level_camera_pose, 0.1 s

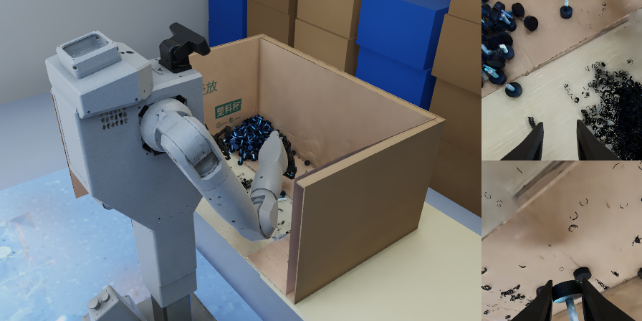R 212 1251 1723, 32 92 22, -4 -22 98, 25. L -58 1214 1809, 69 72 5, 7 0 -100, 29. Camera 1305, 0 56 83, 100 0 0
R553813681532592522496478598025 L486803702569572505507500400029

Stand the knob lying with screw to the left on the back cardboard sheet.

R554816682542590513490491599013 L479805701567574507511499401030
